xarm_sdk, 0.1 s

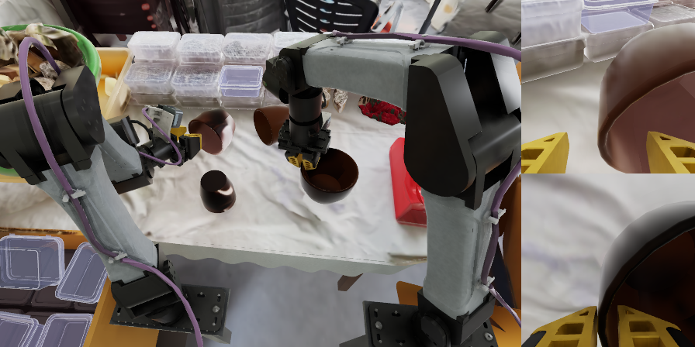R 299 -8 77, -7 -7 -99, -32 -94 9, 9. L 395 279 50, 83 -47 -30, -48 -88 5, 46. Camera -75 31 570, 57 9 -82, 10 -99 -4
right.set_servo_cartesian([299.2, -7.9, 76.5, 174.7, 2.6, -18.8])
right.set_gripper_position(79)
left.set_servo_cartesian([394.9, 279.2, 50.0, 171.3, -72.2, -20.5])
left.set_gripper_position(420)

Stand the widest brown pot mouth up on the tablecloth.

right.set_servo_cartesian([299.4, -8.1, 65.4, 174.9, 4.2, -18.7])
right.set_gripper_position(260)
left.set_servo_cartesian([407.5, 282.2, 55.0, 176.8, -72.9, -24.7])
left.set_gripper_position(14)
